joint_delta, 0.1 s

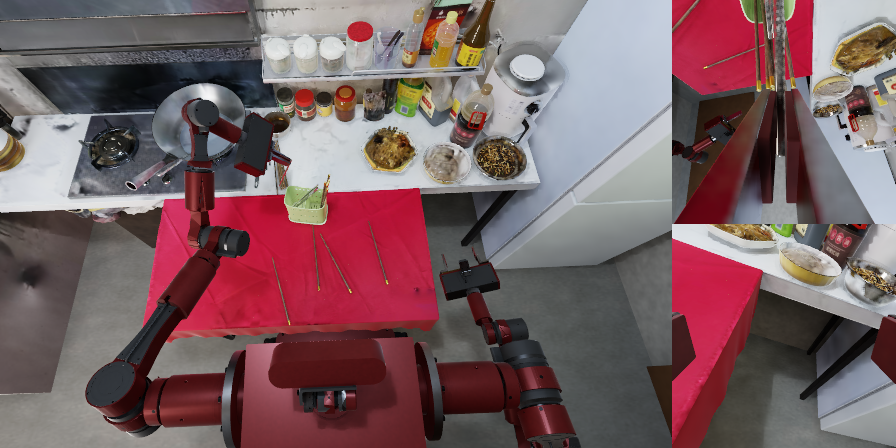R joints 74 -65 -81 -126 18 44 -8, 386 -423 131, 92 0 -40, 13 -95 28, 92. L joints -158 -108 87 -59 -36 113 -111, 633 120 357, -4 -69 -72, 98 -17 10, 4. Camera 18 -21 1273, 40 0 -92, -4 -100 -2

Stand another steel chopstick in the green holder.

R500500500500500500500499 L523480439449475509440496
